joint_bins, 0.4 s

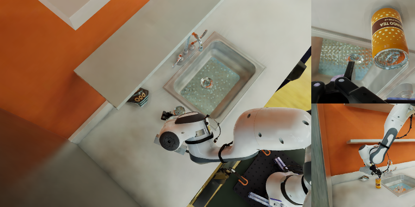R joints 1 22 16 -123 -54 132 125, 561 74 143, 18 -47 -86, 94 34 1, 87. Camera 450 356 1224, 21 -23 -95, -75 -66 0

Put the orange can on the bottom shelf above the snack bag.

128 145 119 134 115 138 135 255
